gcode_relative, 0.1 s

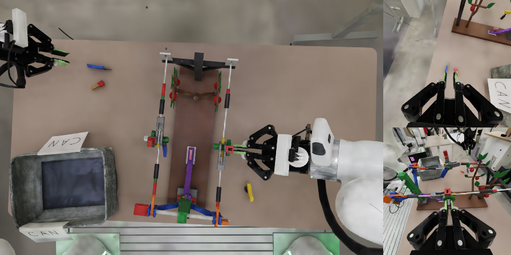R 416 -109 206, 9 86 -50, 100 -9 3, 10. L 666 360 152, -4 -64 -77, -99 -7 10, 22. Camera 455 -8 852, 2 2 -100, -1 -100 -2

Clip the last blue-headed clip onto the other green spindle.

T1 G91 G1 X0.0 Y0.0 Z0.0 A0.0 B0.0 C0.0 S0.2
T2 G91 G1 X2.9 Y5.8 Z-14.9 A-0.8 B-0.5 C-1.9 S22.6
